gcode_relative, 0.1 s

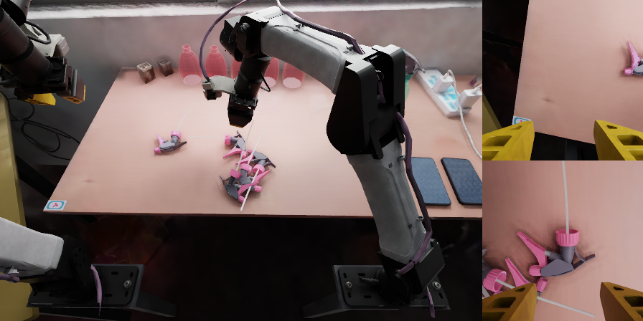R 389 9 114, 2 27 -96, 100 -5 0, 46. L 310 362 236, 29 11 -95, 18 -98 -6, 42. Camera -80 -6 558, 59 0 -81, 0 -100 0

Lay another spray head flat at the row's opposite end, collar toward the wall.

T1 G91 G1 X-0.6 Y-0.5 Z-0.1 A0.0 B0.0 C0.0 S46.1
T2 G91 G1 X-7.1 Y11.3 Z5.3 A0.0 B-1.1 C0.2 S41.7
